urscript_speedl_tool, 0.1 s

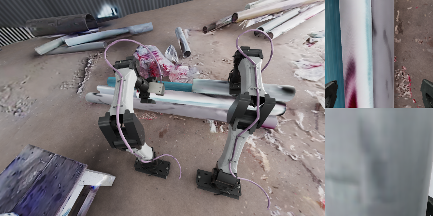R 359 529 481, 25 95 16, -23 22 -95, 84. L -95 465 430, 42 88 23, -23 35 -91, 90. Camera 733, -10 81 58, 99 12 0

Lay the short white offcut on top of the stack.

speedl(in_tool([0.000, 0.000, 0.000, 0.01, -0.06, 0.00]), a=5) # right
rq_move(78) # right
speedl(in_tool([0.000, 0.000, 0.000, 0.00, 0.00, 0.00]), a=5) # left
rq_move(0) # left
